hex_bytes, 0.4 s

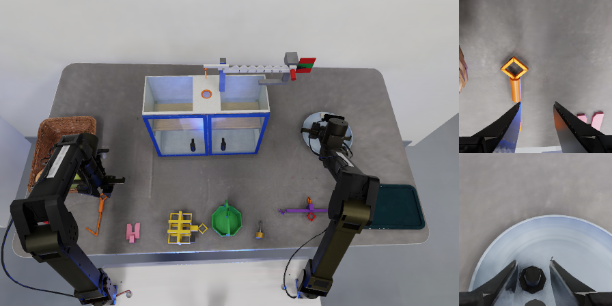R 396 942 554, 16 61 78, 98 0 -20, 30. L -363 934 273, 4 97 -24, 100 -3 3, 30. Camera 1002, 4 91 42, 100 -5 0

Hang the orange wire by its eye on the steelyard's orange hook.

82A73A3EC8CD76A6EBA177086F58788729A281DAA8
